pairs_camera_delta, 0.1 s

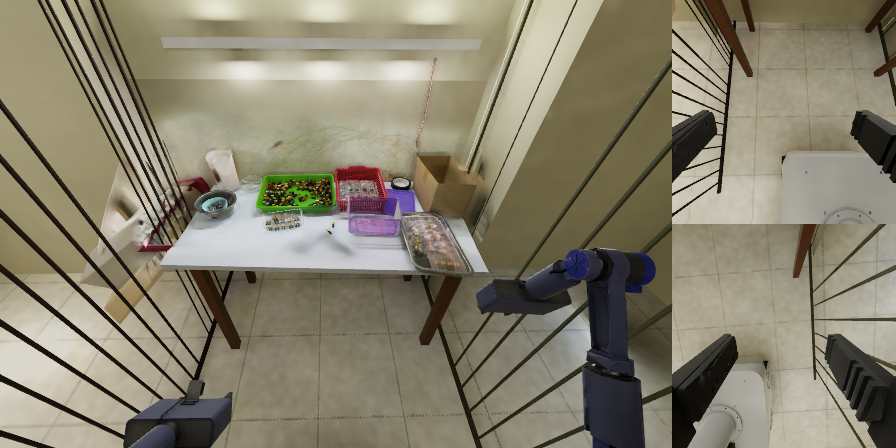R 401 218 686, 0 54 84, 100 5 -2, 52. L -282 386 606, 0 21 98, 100 -2 0, 82. Base. Camera 766, 1 -75 -66

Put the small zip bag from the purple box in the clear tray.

R: position x=+0 y=+0 z=+0 grip=-1 | L: position x=+0 y=+0 z=+0 | base forward=+10 left=+2 turn_left=+0.2
